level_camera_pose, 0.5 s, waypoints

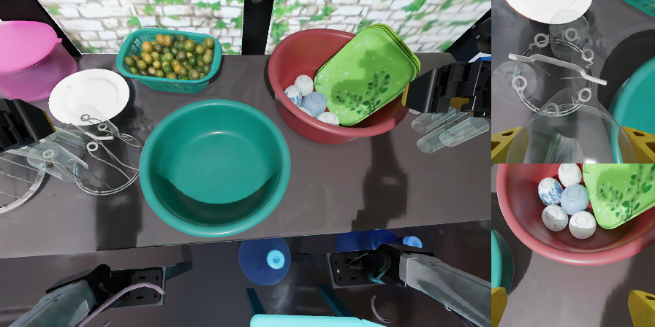R 330 257 241, -18 80 57, 98 15 10, 85. L -344 291 170, -3 85 52, 92 -17 34, 62. Camera 570, 4 92 40, 100 -4 0
R582564310482580557598515510085 L414573292497585552592483534062

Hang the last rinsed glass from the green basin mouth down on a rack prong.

R589565311493586551600503509085 L411576292490588547594492534047
